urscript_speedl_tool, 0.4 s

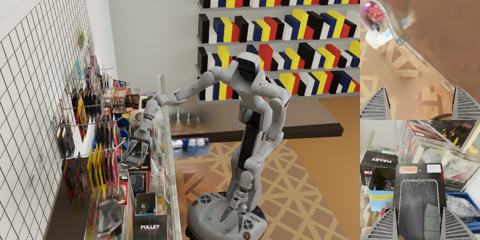R -259 1201 1369, -27 56 -79, -96 -25 15, 80. L 308 1627 1230, -29 87 -40, -79 2 62, 119. Base. Camera 1446, 0 56 83, 100 0 0

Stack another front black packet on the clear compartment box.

speedl(in_tool([-0.107, -0.071, 0.071, 0.55, -0.77, -0.02]), a=5) # right
rq_move(100) # right
speedl(in_tool([0.000, 0.000, 0.000, 0.00, 0.00, 0.00]), a=5) # left
rq_move(2) # left
set_base([0.000, 0.000, 0.000])
